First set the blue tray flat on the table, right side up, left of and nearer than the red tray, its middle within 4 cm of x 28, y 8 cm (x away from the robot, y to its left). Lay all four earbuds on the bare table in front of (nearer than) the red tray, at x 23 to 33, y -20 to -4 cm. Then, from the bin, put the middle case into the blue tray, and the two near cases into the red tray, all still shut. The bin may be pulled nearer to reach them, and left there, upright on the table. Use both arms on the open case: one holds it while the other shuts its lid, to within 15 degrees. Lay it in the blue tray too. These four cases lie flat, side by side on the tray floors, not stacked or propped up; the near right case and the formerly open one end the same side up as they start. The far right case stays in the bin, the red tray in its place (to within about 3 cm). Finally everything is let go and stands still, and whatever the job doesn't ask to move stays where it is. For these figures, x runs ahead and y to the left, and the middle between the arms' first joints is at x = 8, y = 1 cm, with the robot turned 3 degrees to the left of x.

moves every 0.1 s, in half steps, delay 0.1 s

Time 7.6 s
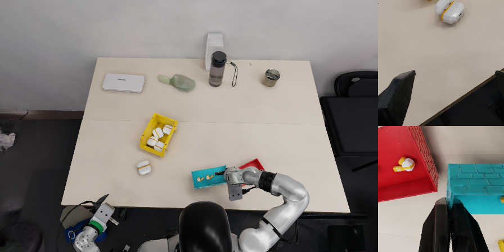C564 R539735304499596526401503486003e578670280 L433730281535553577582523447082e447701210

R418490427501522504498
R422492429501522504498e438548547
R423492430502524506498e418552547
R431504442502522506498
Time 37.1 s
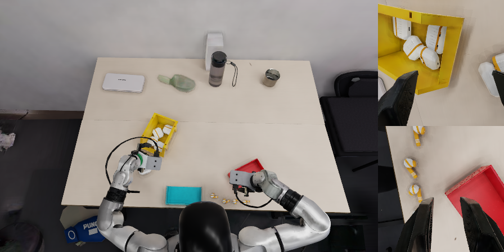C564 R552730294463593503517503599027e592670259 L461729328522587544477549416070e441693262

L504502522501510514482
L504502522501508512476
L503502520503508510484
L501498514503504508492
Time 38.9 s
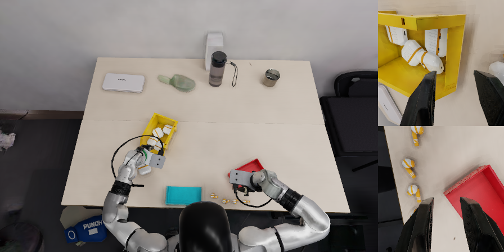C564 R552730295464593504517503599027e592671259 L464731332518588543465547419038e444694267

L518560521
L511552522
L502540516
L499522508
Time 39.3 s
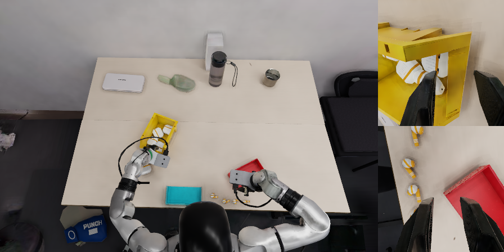C564 R552730295464593504517503599027e592671259 L467739335519589542465546419038e448697269

L500510503
hold
hold
hold
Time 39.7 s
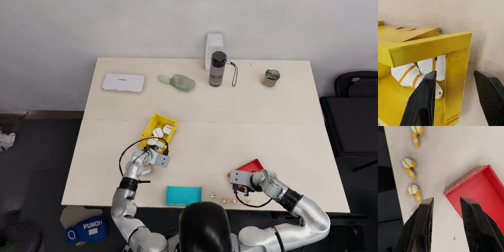C564 R552730295464593504517503599027e592671259 L466741335518589542465546418038e449697270

L504498502
L504500502502502499472
L503502500502502499472
L500502500500500500485
L500500500500500500487
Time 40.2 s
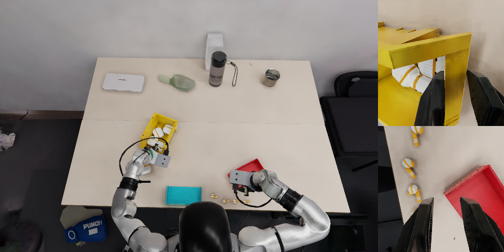C564 R552730295464593504517503599027e592671259 L467741335518589543464546419023e449697270

L500502500500500500487
L500502500500500500487
L517500492500498500490
L532500486500496500490
L558500474502492499490
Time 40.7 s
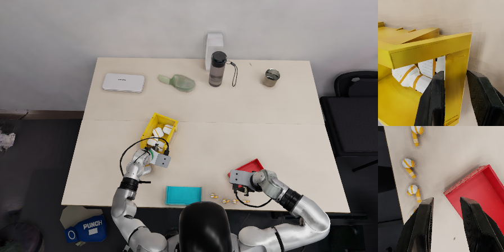C564 R552730295464593504517503599027e592671259 L468741335517589543466546418023e449699269

L574500465502490499490
L579498456500488500490
L578500451500486500490
L573500448500486500490
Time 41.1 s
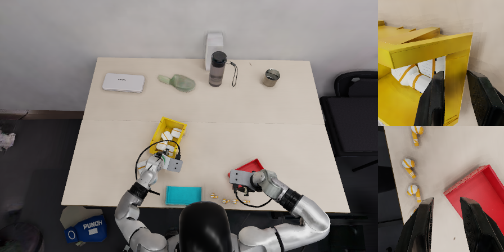C564 R552730295464593504517503599027e592671259 L480741329515588545471547417023e451703268

L569500446500486500490
L564500442498486501490
L560500437500484503490
L557500432501484502490
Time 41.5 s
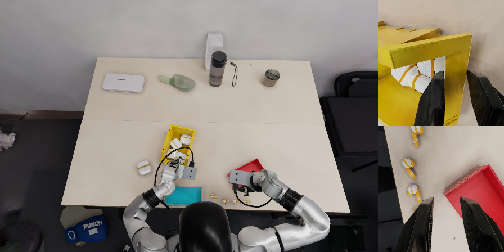C564 R552730295464593504517503599027e592671259 L494741319511589545479546414023e458709268

L554500432501486502490e536504518
L546500441503488500490e529492526
L534502449502490499490
L520502470502494499490
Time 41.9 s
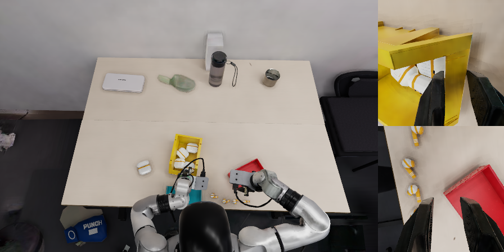C564 R552730295464593504517503599027e592671259 L502741309507589545484546413023e463709271

L508504484
L503504490
L505500496
L505500496499502498515
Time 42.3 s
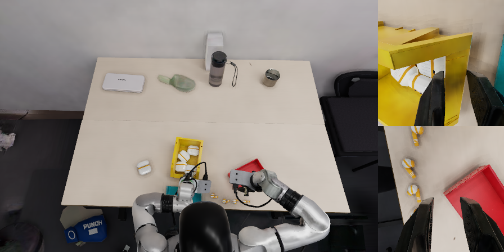C564 R552730295464593504517503599027e592671259 L503741307506589546486546413023e465706274

L505498496500502497515
L502498496499502498511
hold
hold
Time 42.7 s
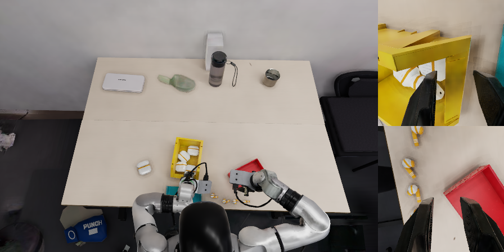C564 R552730295464593504517503599027e592671259 L504741307507588546486547413037e465705275

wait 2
L499484498
L499468498
R485498506 L479444498494500499500
R470496513500502497500 L459432496487498500500
